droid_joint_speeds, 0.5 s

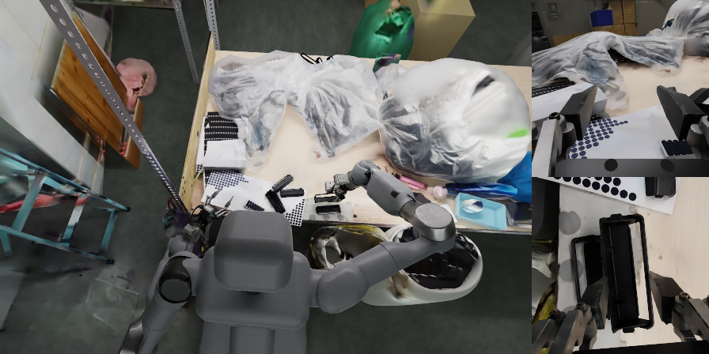R joints 53 31 -111 90 31 -1 -51, 470 -302 74, 4 27 -96, 97 20 9, 42. L joints 100 -64 -37 -121 -17 -14 22, 398 173 170, 87 -50 0, -50 -86 -12, 62. Camera -109 -20 1342, 46 2 -89, 9 -100 2

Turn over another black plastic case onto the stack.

[-0.01, -0.04, 0.00, -0.01, -0.01, -0.01, 0.02, 0.64, 0.00, 0.00, 0.00, 0.00, 0.00, 0.00, 0.00, 0.29]
